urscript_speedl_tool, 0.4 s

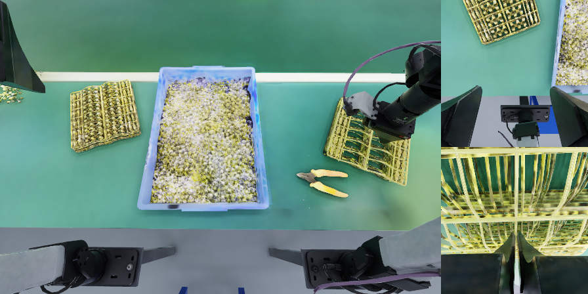R 450 492 257, 3 100 3, 45 -4 89, 2. L -338 239 226, 1 87 49, 100 -1 -2, 85. Camera 553, -1 90 43, 100 1 0

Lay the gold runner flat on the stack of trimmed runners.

speedl(in_tool([0.001, -0.003, 0.000, 0.01, 0.00, 0.00]), a=5) # right
rq_move(204) # right
speedl(in_tool([0.000, 0.000, 0.000, 0.00, 0.00, 0.00]), a=5) # left
rq_move(4) # left
